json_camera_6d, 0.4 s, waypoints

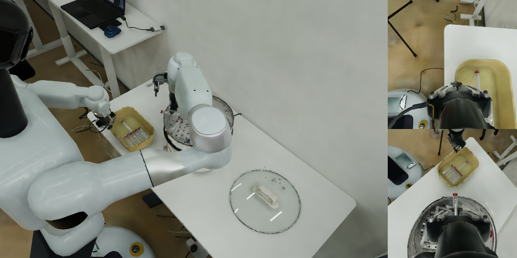R -90 -67 1238, -19 43 88, 10 -89 45, 10. L -399 1 1458, -6 41 91, 75 -59 31, 4. Camera 1153, 0 -65 -76
{"right": {"position": [-0.090, -0.067, 1.238], "rotation": [-0.976, -0.178, -0.129, 0.102, -0.887, 0.450], "gripper": 0.010}, "left": {"position": [-0.399, 0.001, 1.458], "rotation": [-0.658, -0.702, 0.271, 0.751, -0.585, 0.306], "gripper": 0.004}}

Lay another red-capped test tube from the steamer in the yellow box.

{"right": {"position": [-0.202, -0.072, 1.265], "rotation": [-0.868, -0.487, -0.100, 0.411, -0.816, 0.408], "gripper": 0.000}, "left": {"position": [-0.399, 0.001, 1.458], "rotation": [-0.657, -0.702, 0.272, 0.751, -0.584, 0.307], "gripper": 0.000}}
